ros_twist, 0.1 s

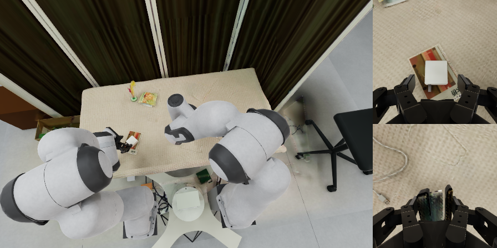R 402 -8 81, 4 -6 -100, -42 91 -7, 51. L 342 317 76, 36 -38 -85, -72 -69 0, 68. Camera -22 -8 1104, 39 -2 -92, -9 -100 -1

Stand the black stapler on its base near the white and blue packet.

right_twist: {linear: {x: 0.020, y: -0.009, z: 0.031}, angular: {x: -0.22, y: -0.10, z: 0.66}}
right_gripper: {position: 0.011}
left_twist: {linear: {x: 0.000, y: 0.000, z: 0.000}, angular: {x: 0.00, y: 0.00, z: 0.00}}
left_gripper: {position: 0.068}
